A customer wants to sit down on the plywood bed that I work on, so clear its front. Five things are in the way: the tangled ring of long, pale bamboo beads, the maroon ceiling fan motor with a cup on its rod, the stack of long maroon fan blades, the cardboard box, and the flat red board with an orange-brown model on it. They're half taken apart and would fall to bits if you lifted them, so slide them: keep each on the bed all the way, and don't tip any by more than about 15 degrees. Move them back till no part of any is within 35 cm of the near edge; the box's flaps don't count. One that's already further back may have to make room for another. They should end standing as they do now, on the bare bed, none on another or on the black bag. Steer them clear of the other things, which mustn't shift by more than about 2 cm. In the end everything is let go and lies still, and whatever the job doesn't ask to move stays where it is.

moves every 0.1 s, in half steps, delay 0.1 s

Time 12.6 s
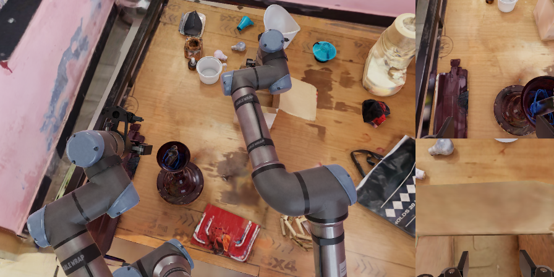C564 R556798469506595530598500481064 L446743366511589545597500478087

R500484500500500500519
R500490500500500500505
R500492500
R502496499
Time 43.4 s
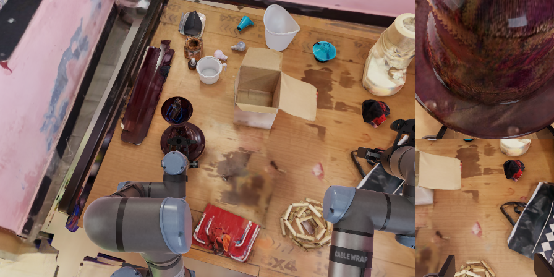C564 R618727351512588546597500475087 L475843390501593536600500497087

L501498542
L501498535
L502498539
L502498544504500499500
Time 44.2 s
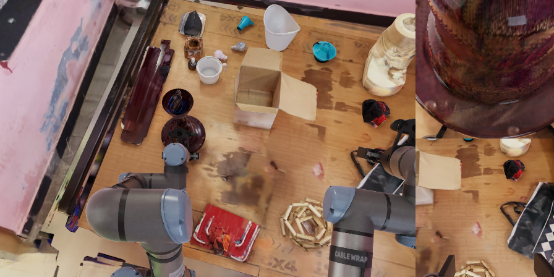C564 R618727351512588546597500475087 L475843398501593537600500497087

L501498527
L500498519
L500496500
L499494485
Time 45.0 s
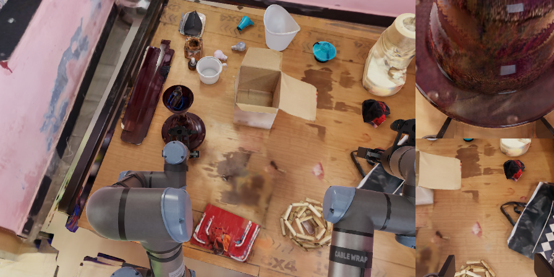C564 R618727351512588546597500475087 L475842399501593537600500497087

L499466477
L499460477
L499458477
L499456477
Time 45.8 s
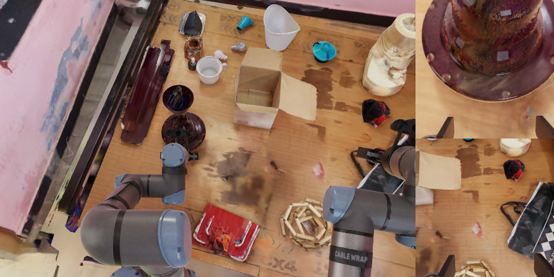C564 R618727351512588546597500475087 L475834394501593537600500497087

L501494496
hold
hold
hold
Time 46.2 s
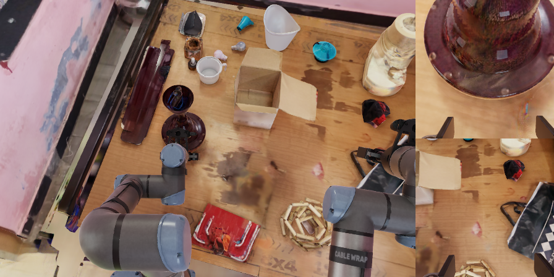C564 R618727351512588546597500475087 L475832393501593537600500497087

hold
L513496489500502500500
L547484457497506499500
L595470406493512498500
L642456342491520499500
L674448272487528498500
L642458304489524499500
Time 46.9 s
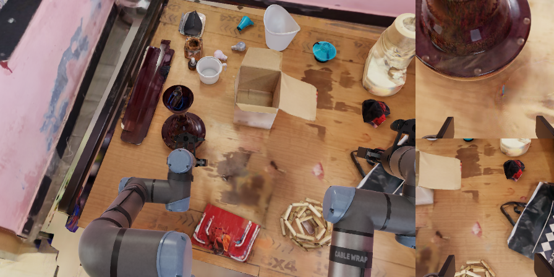C564 R618727351512588546597500475087 L485829383504593535600499493087

L639458256487528500500
L595472315490520501500
L591474266488524502500
L575480223487528504500
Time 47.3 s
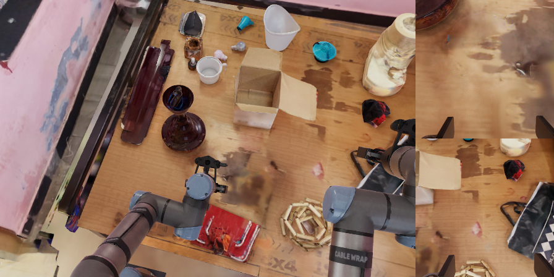C564 R618727351512588546597500475087 L501824360507595531598498483087

L555486269491524503500
L533492243489526506500
L507500241489528506500
L498504296493522504500
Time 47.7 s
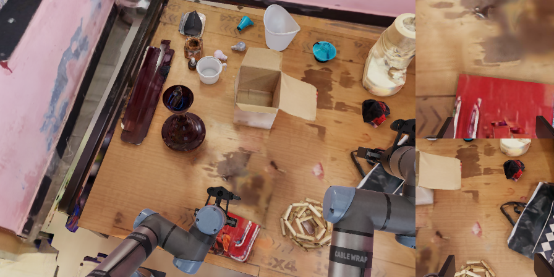C564 R618727351512588546597500475087 L510822327509597524596498472087

L481510302494522506500
L471512328496520506500
L470512363496516506500
L477510404497512503500
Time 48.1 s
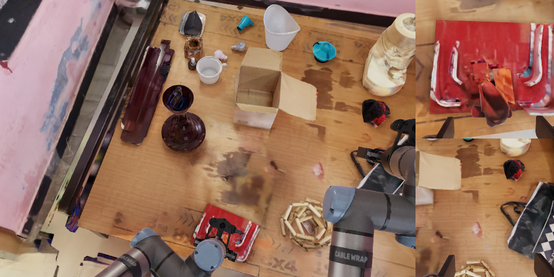C564 R618727351512588546597500475087 L509822302509597521593499463087

L484506444499508503500
L491504472
L496502487
L498502494
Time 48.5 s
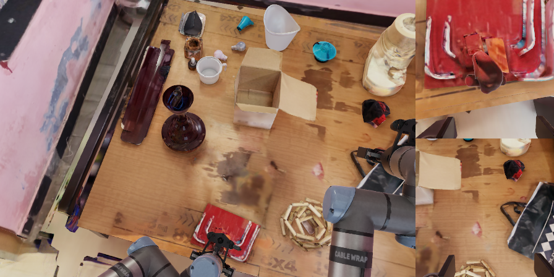C564 R618727351512588546597500475087 L507823293509598519591500459087

hold
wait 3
L503512501498498501500
L507522502496496501500
L509534503496494501500
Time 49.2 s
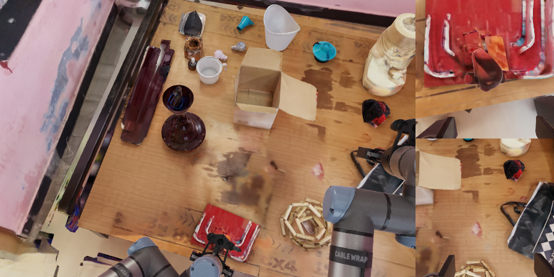C564 R618727351512588546597500475087 L507824293509598519591500459087

L512540504496494501500
L514544504494494502500
L514546504494494502500
L514544504494494502500
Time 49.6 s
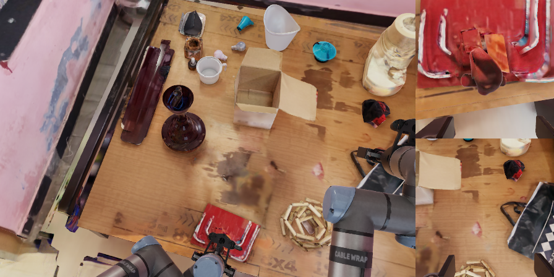C564 R618727351512588546597500475087 L508828293508598518592500461087

L514544504496494501500
L514544504496494501500
L516546503496494501500
L516546503494494502500
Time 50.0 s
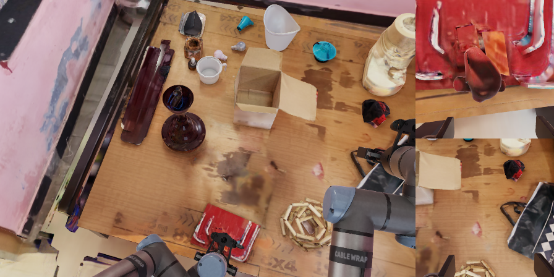C564 R618727351512588546597500475087 L510834294507598516593500463087

L516548503494494502500
L516548503494494502500
L513542502496494501500
L511538507
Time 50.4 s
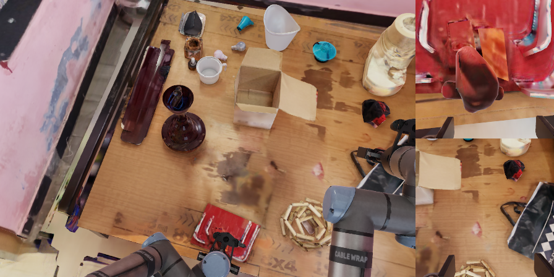C564 R618727351512588546597500475087 L512839294505599514594500466087

L509532510
L511524522
L512516530
L514508537
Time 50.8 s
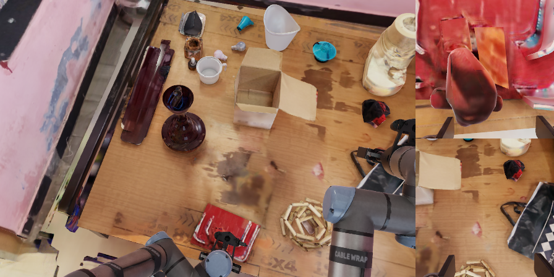C564 R618727351512588546597500475087 L513843295505599514594500467087

L517502545
L518500547
L518500549
L518500549
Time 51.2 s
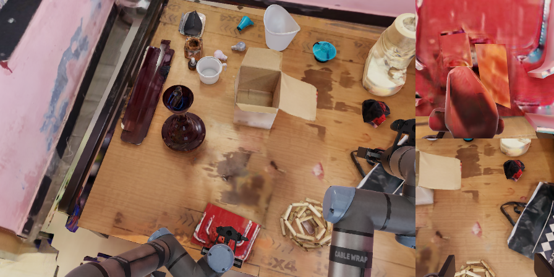C564 R618727351512588546597500475087 L515844300505599514594500467087

L515500539
L515498539
L515498539
L516498543
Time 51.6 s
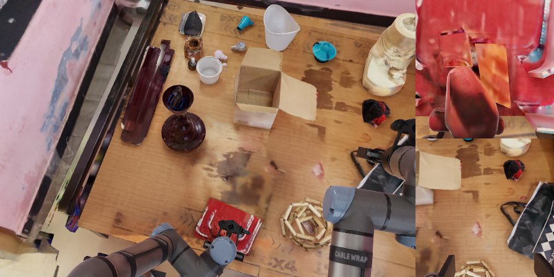C564 R618727351512588546597500475087 L516844305505599514594500467087

L518498547
L518500549500498500500
L518500549
L518500549
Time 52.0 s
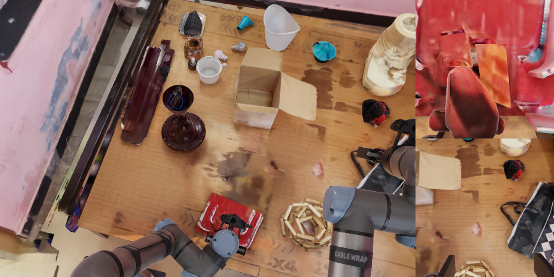C564 R618727351512588546597500475087 L518844310504599514595500467087

L517498545
L517498545
L517498545
L518498547
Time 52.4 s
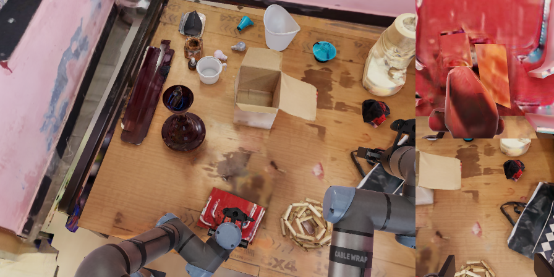C564 R618727351512588546597500475087 L520844316504599514595500468087

L518500547
L518500547
L518500547
L518500549499498498500
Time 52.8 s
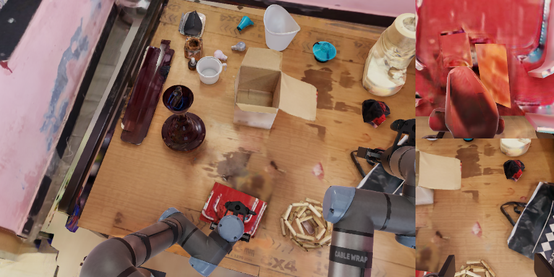C564 R618727351512588546597500475087 L522844321504599514595500468087

L517498545
L517498545
L515498546
L515500546
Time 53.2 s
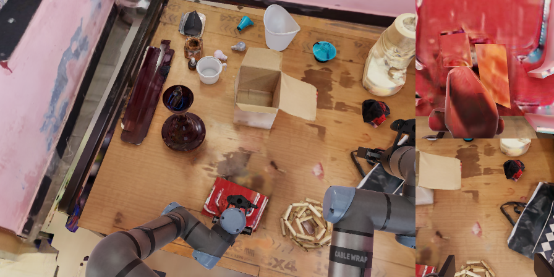C564 R618727351512588546597500475087 L524844326505599514595500469087

L516500547
L516500547
L518500549
L518500549
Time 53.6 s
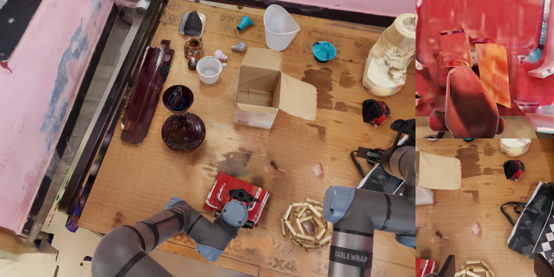C564 R618727351512588546597500475087 L526844332505599514595500469087

L517498545
L515498546
L515498546500498500500
L515500546
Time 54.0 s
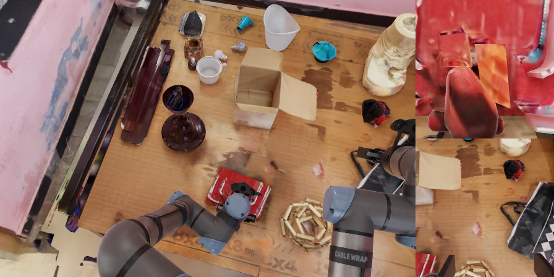C564 R618727351512588546597500475087 L528844337505599514595500469087

L516500547
L516500547
L516500549
L516500549
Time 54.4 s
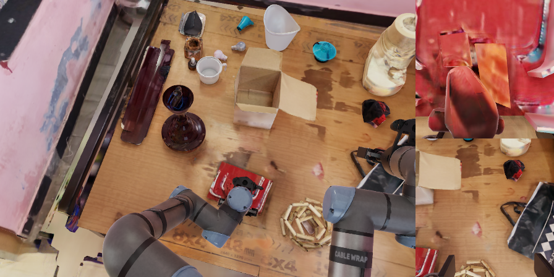C564 R618727351512588546597500475087 L530844343505599514595500470087

L515500546
L515498546
L515498546
L515498546
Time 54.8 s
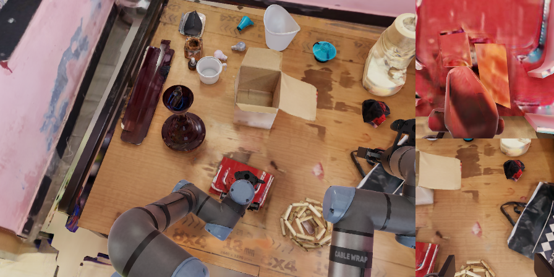C564 R618727351512588546597500475087 L531844348505599514595500470087

L516500547
L516500547500498500500
L516500549
L516500549
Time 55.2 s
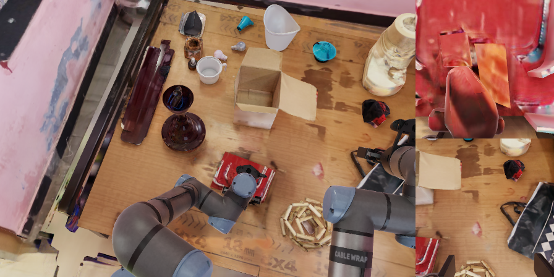C564 R618727351512588546597500475087 L533844354505599514595500470087

L513500546
L513498546
L513498546
L513498546
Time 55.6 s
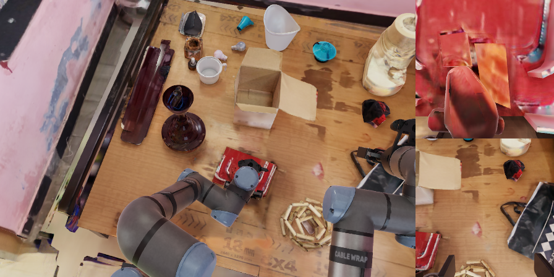C564 R618727351512588546597500475087 L535844359504599514596500471087

L516500547
L516500547
L516500547
L516500549500498500500
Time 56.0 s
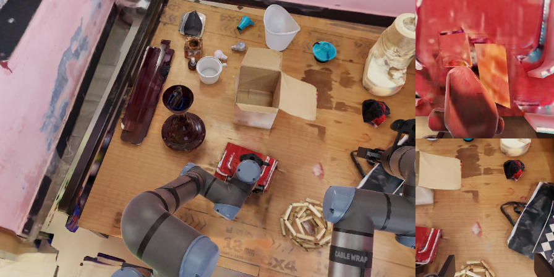C564 R618727351512588546597500475087 L536844364504599514596500471087

L513500546
L513500546
L513500546
L513498546
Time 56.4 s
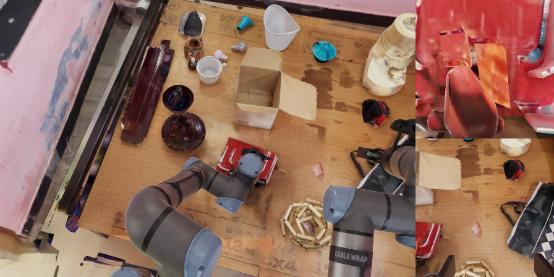C564 R618727351512588546597500475087 L538844370504599514596500471087

L514498548
L514498548
L514500550
L514500548
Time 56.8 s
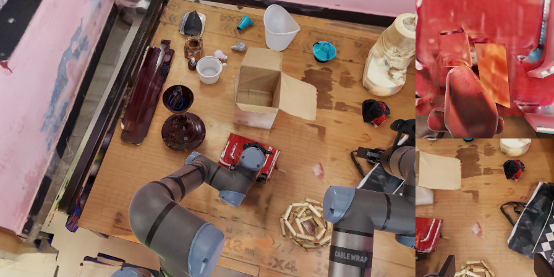C564 R618727351512588546597500475087 L540844375504599514596500471087

L510500537
L508500525
L502496506
L497492491
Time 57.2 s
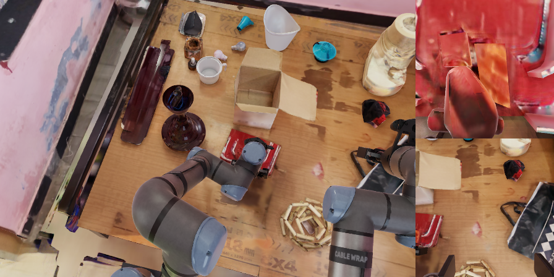C564 R618727351512588546597500475087 L541844380504599514596500472087

L495480485
L494468483
L497460484502498499500
L498454486
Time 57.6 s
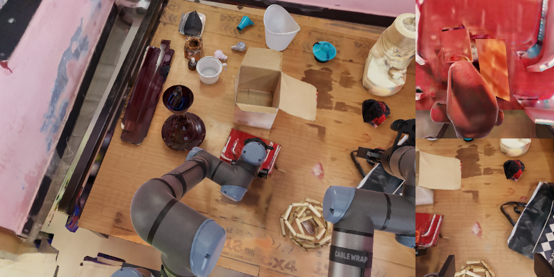C564 R618727351512588546597500475087 L541843379504599514596500472087

L498452486504498499500
L496458489
L496458489
L496456489504500499500
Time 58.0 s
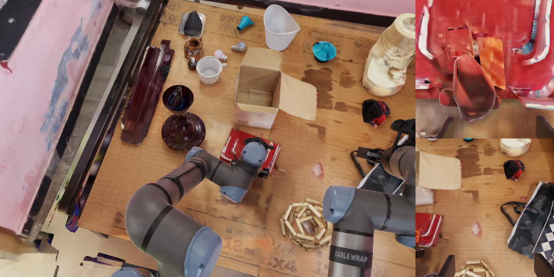C564 R618727351512588546597500475087 L541837377504599515596500472087

L496454489
L496452489504500499500
L496450489
L496452489504500499500
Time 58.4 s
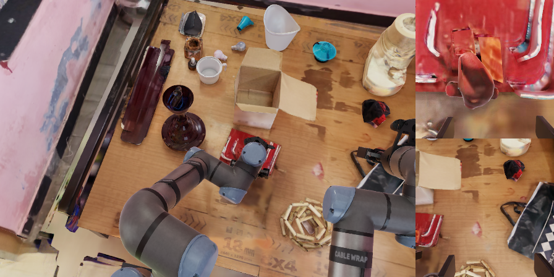C564 R618727351512588546597500475087 L540832376505599516596500472087

L496452489
L496452489506500498500
L496452489
L496450489
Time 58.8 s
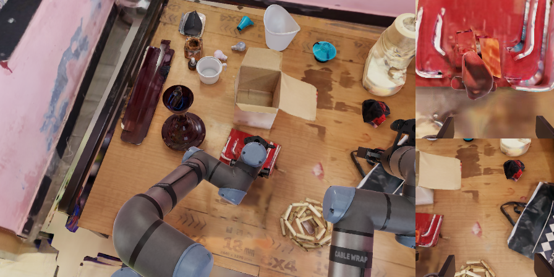C564 R618727351512588546597500475087 L540827374505598518596500472087

L496450489504500499500
L497460491
L498472492
L499482496
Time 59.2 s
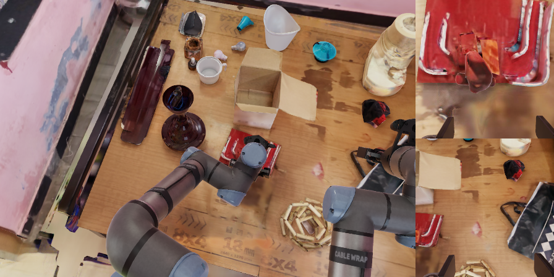C564 R618727351512588546597500475087 L539821373506598519596500472087

L499490498
L499494498
hold
hold
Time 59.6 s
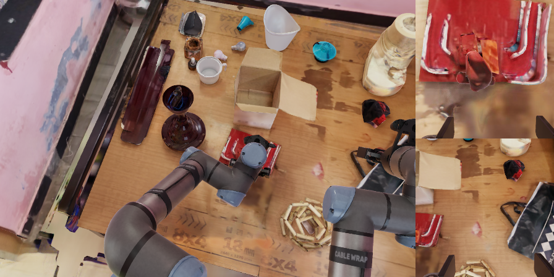C564 R618727351512588546597500475087 L539820373506598520596500472087

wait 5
L510500492
L538502469
L579502428
L623502380503498501500
L661502329
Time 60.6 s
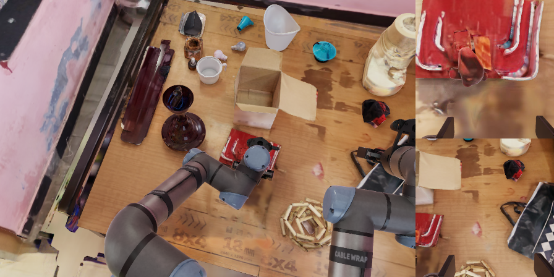C564 R618727351512588546597500475087 L543820369506598520596500472087

L684502279506498500500
L646502317
L646502290506498500500
L639502269506498498500
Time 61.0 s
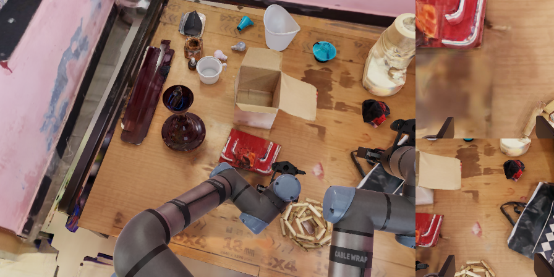C564 R618727351512588546597500475087 L563820347505597522596501473087

L607502313
L603500294506498498500
L590500294507500496500
L577500300507500496500
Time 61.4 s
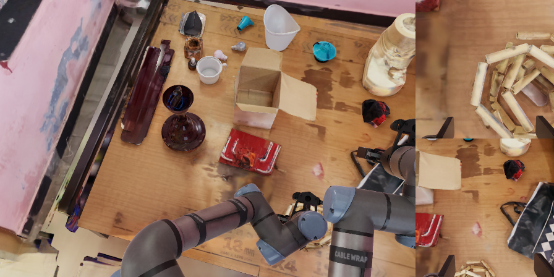C564 R618727351512588546597500475087 L577820322506597524597501474087

L561500333505500496500
L540500384
L524502431
L512502465
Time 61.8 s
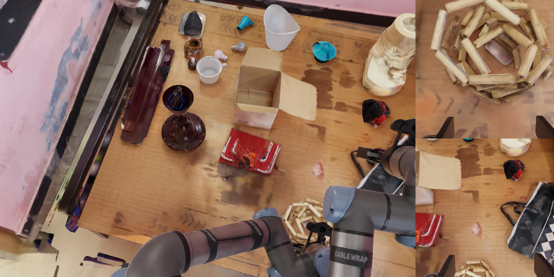C564 R618727351512588546597500475087 L585819303507596526597500474087

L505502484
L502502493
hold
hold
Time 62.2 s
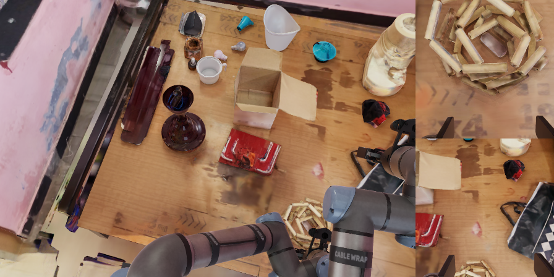C564 R618727351512588546597500475087 L586819299508596526597500474087

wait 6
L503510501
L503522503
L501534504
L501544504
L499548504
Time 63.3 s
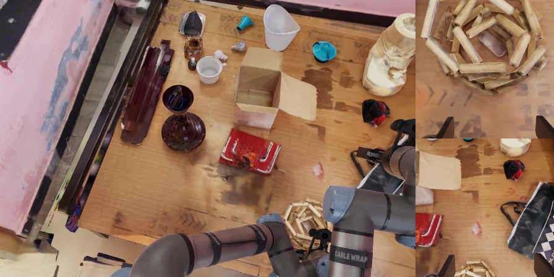C564 R618727351512588546597500475087 L587822299508596526597499474087

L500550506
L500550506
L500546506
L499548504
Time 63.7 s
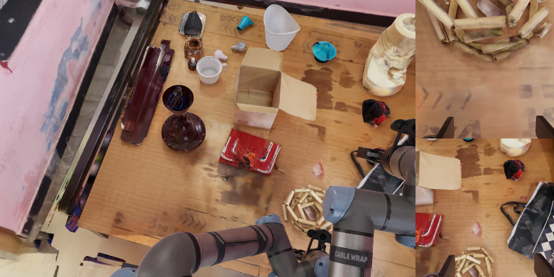C564 R618727351512588546597500475087 L587827299508596526597499474087

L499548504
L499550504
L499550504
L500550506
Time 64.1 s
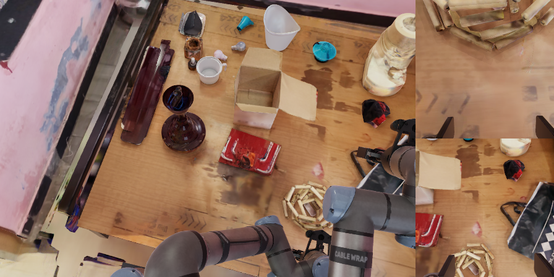C564 R618727351512588546597500475087 L587833300508596527597500474087

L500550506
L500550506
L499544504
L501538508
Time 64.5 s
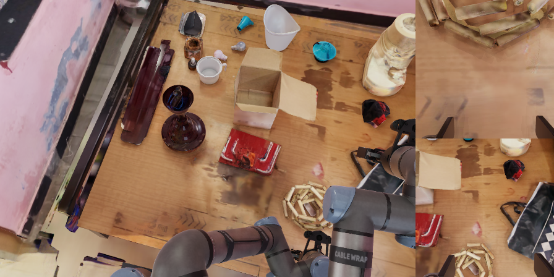C564 R618727351512588546597500475087 L587839301508596527597500474087

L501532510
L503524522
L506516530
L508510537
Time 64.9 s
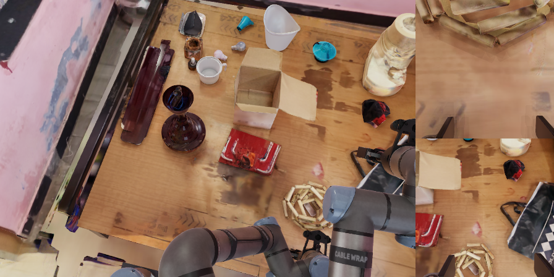C564 R618727351512588546597500475087 L588843302507596527597500474087

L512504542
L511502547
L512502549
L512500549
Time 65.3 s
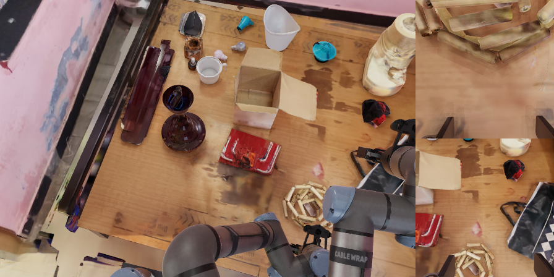C564 R618727351512588546597500475087 L589844307507596527597500474087

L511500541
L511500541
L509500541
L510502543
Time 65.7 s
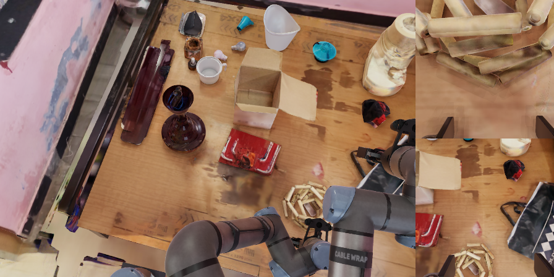C564 R618727351512588546597500475087 L590843312508596527597500474087

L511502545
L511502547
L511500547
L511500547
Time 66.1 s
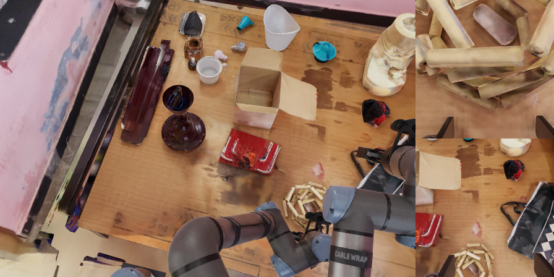C564 R618727351512588546597500475087 L592844318508596527597500474087

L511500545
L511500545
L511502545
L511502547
